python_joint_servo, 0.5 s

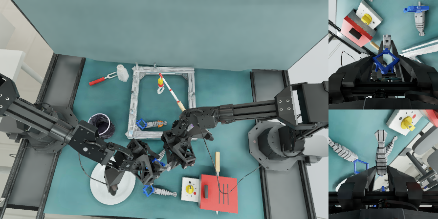R joints -2 15 17 44 57 122, -116 -48 103, -59 13 -79, -72 -53 45, 19. L joints -19 5 21 30 28 96, -121 -2 159, -1 -64 -77, 74 51 -43, 46. Camera -175 -21 802, 36 2 -93, 7 -100 1
right.servo_j([-0.026, 0.265, 0.305, 0.767, 0.990, 2.137])
right.gripper.move(0.019)
left.servo_j([-0.335, 0.094, 0.362, 0.522, 0.487, 1.681])
left.gripper.move(0.046)

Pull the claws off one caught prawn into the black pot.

right.servo_j([-0.033, 0.256, 0.324, 0.778, 0.975, 2.115])
right.gripper.move(0.005)
left.servo_j([-0.334, 0.079, 0.377, 0.502, 0.498, 1.695])
left.gripper.move(0.036)
